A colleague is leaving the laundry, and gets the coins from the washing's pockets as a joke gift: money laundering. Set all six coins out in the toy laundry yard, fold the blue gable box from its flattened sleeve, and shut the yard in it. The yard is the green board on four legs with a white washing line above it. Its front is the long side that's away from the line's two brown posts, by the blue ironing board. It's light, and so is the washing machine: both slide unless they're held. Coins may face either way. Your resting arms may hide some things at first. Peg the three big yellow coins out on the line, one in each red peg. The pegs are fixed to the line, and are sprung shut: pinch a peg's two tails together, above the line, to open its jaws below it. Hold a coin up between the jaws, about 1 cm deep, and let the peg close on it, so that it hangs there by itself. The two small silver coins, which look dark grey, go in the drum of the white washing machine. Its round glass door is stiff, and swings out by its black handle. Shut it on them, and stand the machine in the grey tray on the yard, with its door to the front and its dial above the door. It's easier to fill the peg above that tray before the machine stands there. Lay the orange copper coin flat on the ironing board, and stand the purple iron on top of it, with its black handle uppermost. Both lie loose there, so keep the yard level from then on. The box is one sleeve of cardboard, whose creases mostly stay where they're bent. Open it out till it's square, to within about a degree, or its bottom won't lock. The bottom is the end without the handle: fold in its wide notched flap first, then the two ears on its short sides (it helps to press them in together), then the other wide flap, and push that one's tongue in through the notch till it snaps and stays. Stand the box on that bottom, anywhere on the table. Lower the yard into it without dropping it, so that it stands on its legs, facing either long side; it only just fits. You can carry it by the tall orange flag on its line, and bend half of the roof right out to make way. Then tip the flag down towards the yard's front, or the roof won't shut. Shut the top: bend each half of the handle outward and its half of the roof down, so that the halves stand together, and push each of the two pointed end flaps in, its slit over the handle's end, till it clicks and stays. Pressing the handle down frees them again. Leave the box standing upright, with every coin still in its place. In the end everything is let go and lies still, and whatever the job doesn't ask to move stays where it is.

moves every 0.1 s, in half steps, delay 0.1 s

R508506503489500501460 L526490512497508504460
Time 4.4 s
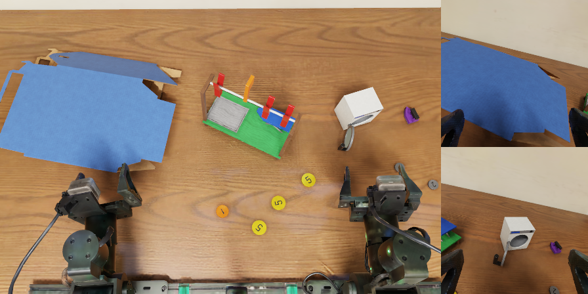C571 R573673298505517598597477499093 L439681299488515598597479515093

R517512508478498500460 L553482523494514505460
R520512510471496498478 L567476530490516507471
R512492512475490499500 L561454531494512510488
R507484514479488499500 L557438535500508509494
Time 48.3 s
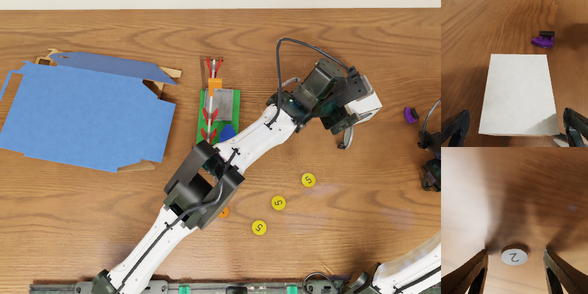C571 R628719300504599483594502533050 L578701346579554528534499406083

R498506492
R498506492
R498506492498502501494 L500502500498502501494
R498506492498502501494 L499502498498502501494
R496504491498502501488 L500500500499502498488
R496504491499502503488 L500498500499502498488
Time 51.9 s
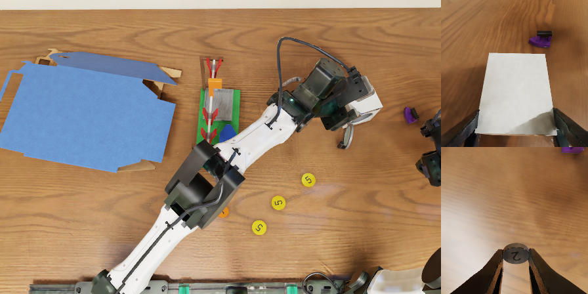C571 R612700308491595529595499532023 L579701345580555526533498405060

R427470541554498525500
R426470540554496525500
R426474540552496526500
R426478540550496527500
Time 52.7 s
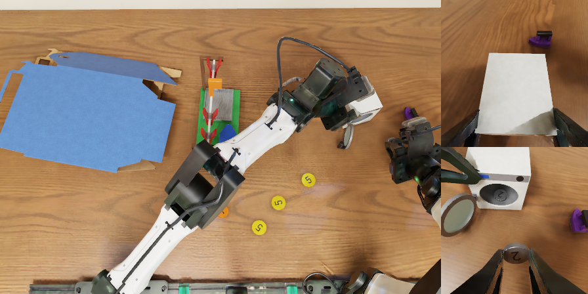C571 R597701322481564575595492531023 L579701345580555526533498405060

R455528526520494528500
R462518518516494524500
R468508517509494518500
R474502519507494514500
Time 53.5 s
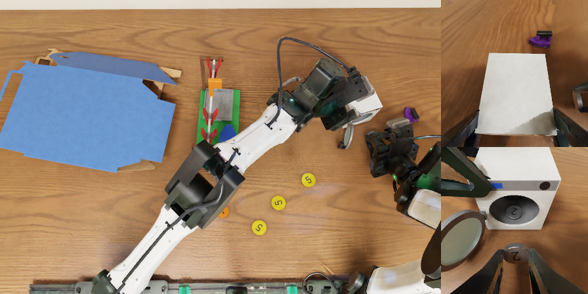C571 R590710329473551582595501531023 L579701345580555526533498405060

R491490524508496503500
R496486524507496501500
R500484520507498501500
R500478520506498499500
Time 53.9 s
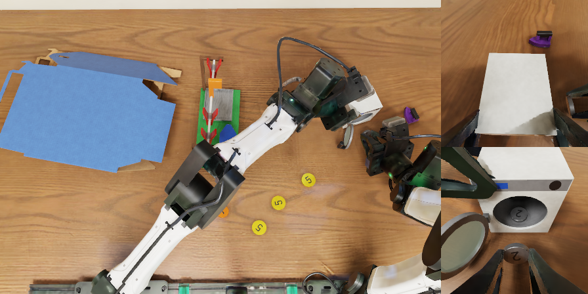C571 R588711330471550581595502532023 L579701345580555526533498405060

R502478519508498498500
R502478519508498498500
R504478518508498498500
R503478516506498499500
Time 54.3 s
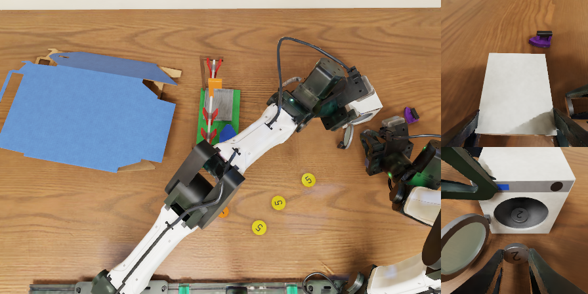C571 R588711330471550582595503532023 L579701345580555526533498405060

R503478516506498499500
R504478518508498498500
R504478518508498498500
R503478516506498499500
R503478516506498499500
R503478516508498498500
R503478516508498498500
R503478516508498498500
R503480516506498499500
R503480516506498499500
R503480516506498499500
R503480516506498499500
R503480516506498499500
R502480514505498497500
R501486511
R498490505
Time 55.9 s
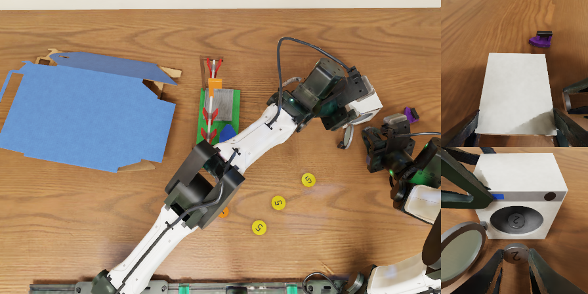C571 R588710332472549582595502532023 L579701345580554526533498405060

R500490504
R500492504
R500490504
R494494520
R489496534
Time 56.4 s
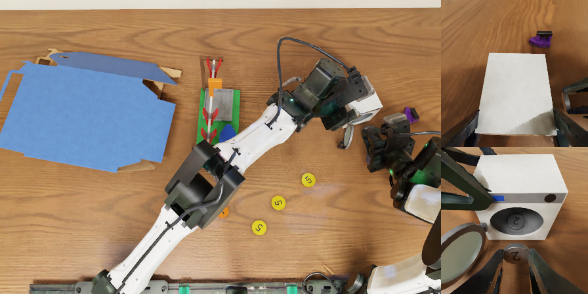C571 R588709332471549582595502532023 L579701345580554526533498405060

R490500531
R496502529
R499502527
R499500527
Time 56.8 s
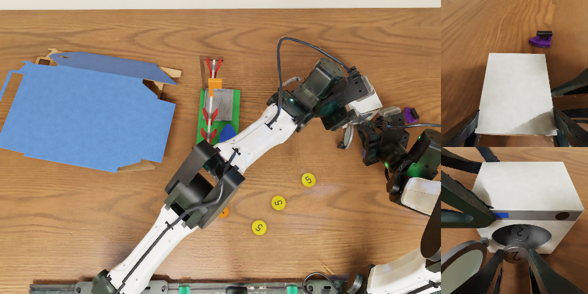C571 R586710336470549582594502533023 L579701345580554526533498405060

R500500520
R500498520
R500498520
R500500522
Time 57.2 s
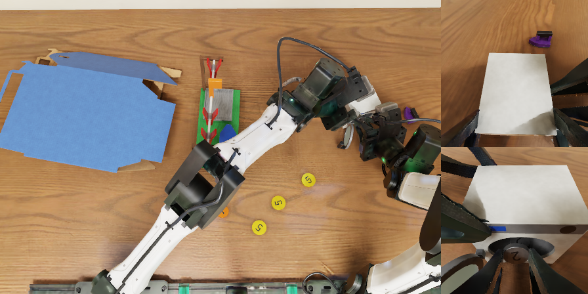C571 R585711339470549582594502533023 L579701345580554526533498405060

R500500522
R501500517
R503496512
R503496507
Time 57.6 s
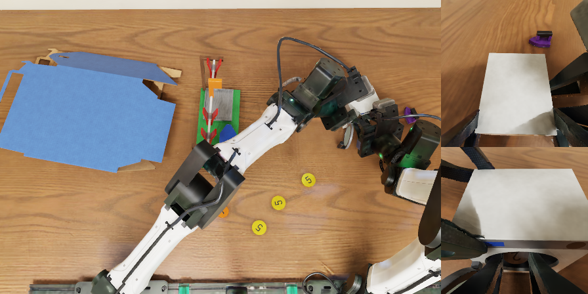C571 R584712341470549582594502533023 L579701345580554526533498405060

R503494507
R503496507
R503496507
R503496505
R503494505
R503494505
R503494505
R503494505
R503494505
R503494505
R503496505
R502498504
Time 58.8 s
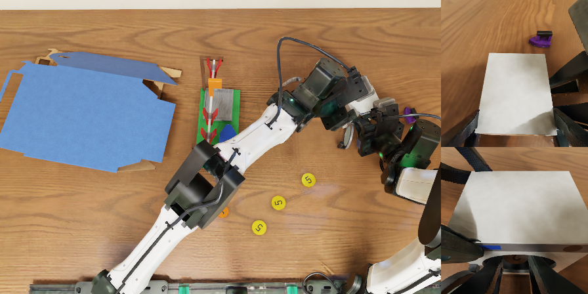C571 R585711342471549582595501532023 L579701345580554526533498405060

hold
hold
hold
R500500500501500502514
R500500500501500502509
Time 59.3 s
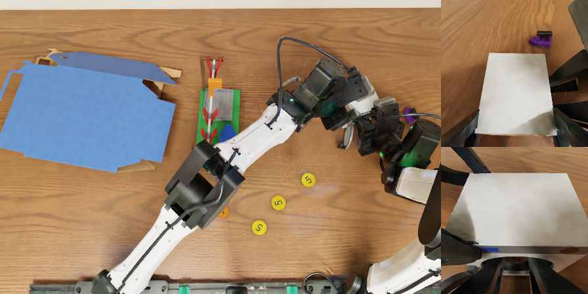C571 R585711342471549583595501532025 L579701345580554527533498406060

hold
hold
hold
hold
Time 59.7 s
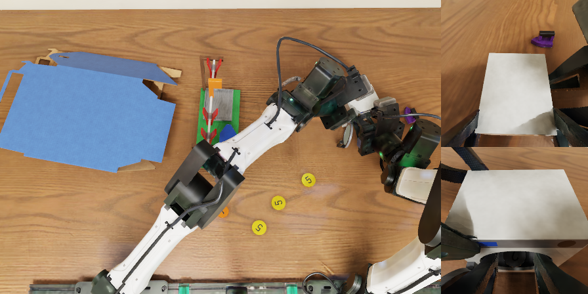C571 R585711342472549583595501532032 L579701346579554527533499406060

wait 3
R506496480
R512492461
R518484436
R524476420
R517454410501502497500
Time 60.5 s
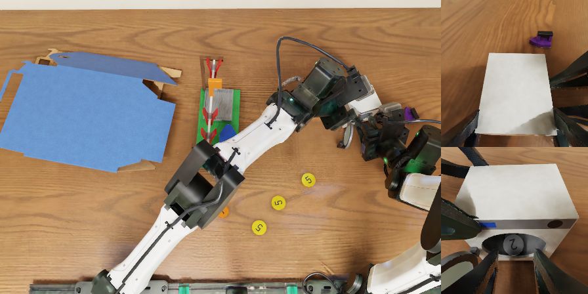C571 R587710337472548583595503531032 L579701346580554526533498405060

R509440403500506500500
R484442424500518504500
R464458448498530510500
R450486460488542517500
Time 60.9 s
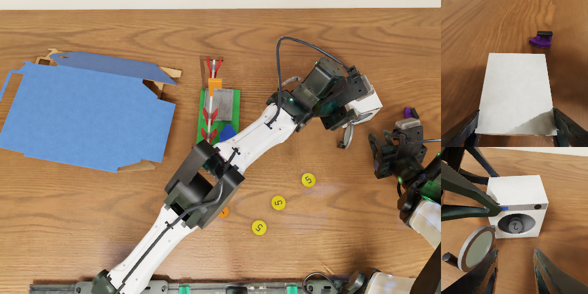C571 R588699325476546586597503526032 L579701345580554526533498405060

R454500464483552521500
R466502465482560522500
R475504465482564522500
R482502467483568521500
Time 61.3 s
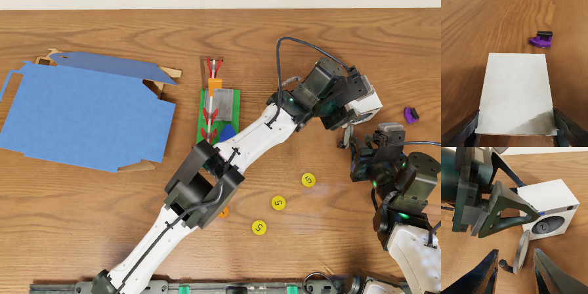C571 R574694321484548586599513512032 L579701345580554526533498405060

R489500468484570518500
R494496468488574517500
R497482475493574514500
R514468491502562508500
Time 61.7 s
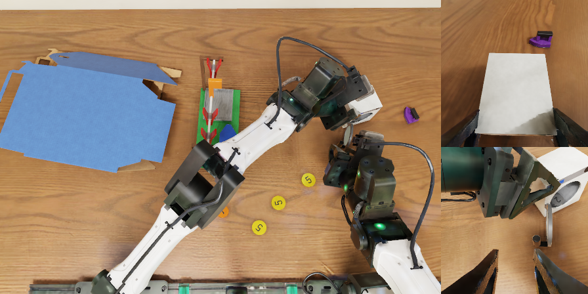C571 R564696315498558581597522487032 L579701345580554526533498405060

R517472499506560508500
R510486498503556507500
R505496497503546505500
R519500502505536502500
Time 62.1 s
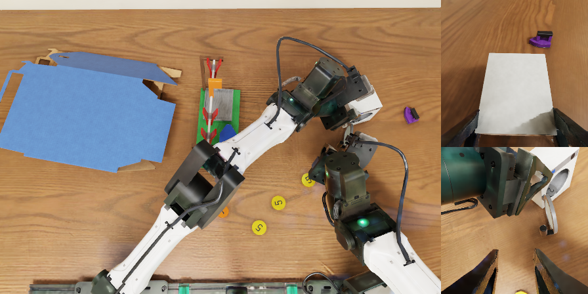C571 R560694315512560579590526466032 L579701345580554526533498405060

R527502505506526499500
R525506506505518496500
R522510505502512495500
R523514502501510493500
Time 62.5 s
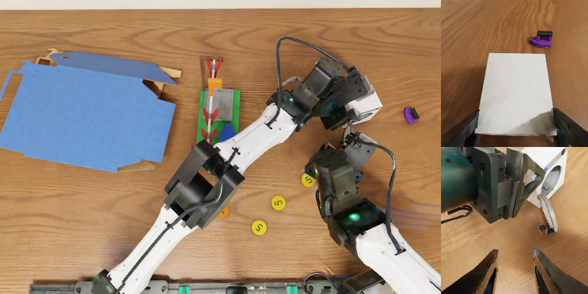C571 R560695316518559579586530458032 L579701346580554526533498406060

R522518500499508494500
R523522498498508492500
R525524492496508491500
R524522486493508490500
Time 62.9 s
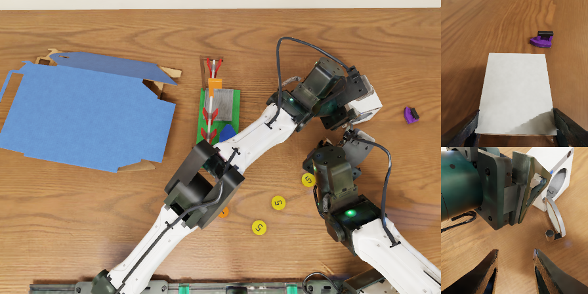C571 R560695319517557580585532459032 L579701346580554527533498406060

R525520484493508490500
R526516485496508491500
R526516485496508491500
R525518484494508492500
R525518484494508492500
R526516485496508491500
R526516485496508491500
R525518484494508492500
R525518484494508492500
R526516485496508491500
R526516485496508491500
R525518484494508492500
R525518484494508492500
R526516485496508491500
R526516485496508491500
R525518484494508492500
R525518484494508492500
R526516485496508491500
R526516485496508491500
R525518484494508492500
R525518484494508492500
R526516485496508491500
R526518485496508491500
R526516485496508491495
R527518483493508490495
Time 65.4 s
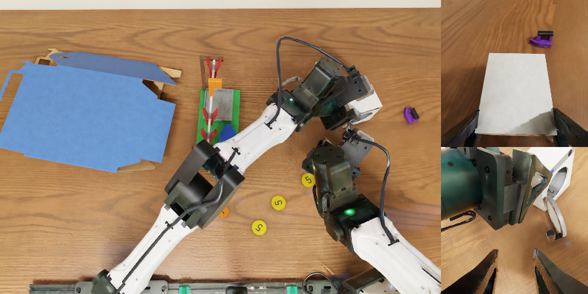C571 R560696319517557580585532459031 L579701346580554527533498406060

R527518483493508490495
R525518484494508492495
R525518484494508492495
R525518484494508492495
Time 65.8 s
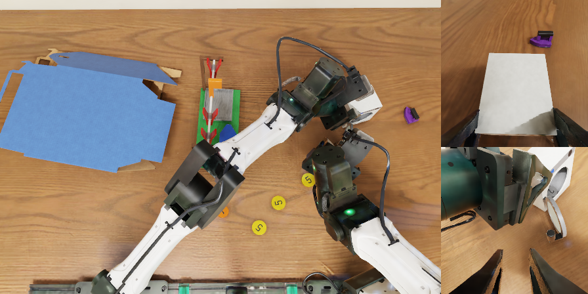C571 R560696319517557580585532459023 L579701346580554527533498406060

R527518483494508492495
R527518483493508490495
R524514486496506491495
R521512488497506493495
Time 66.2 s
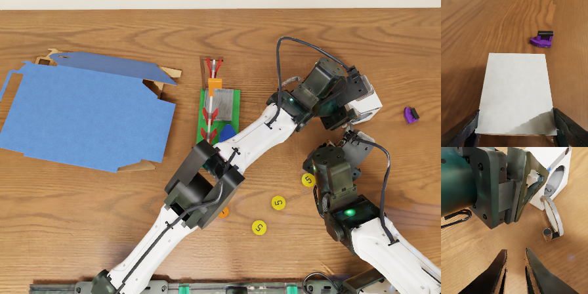C571 R560697319518558580585531458016 L579701346580554527533498406060

R521510488497506493495
R519508489497506493495
R517508490497506493495
R517508490497506493495
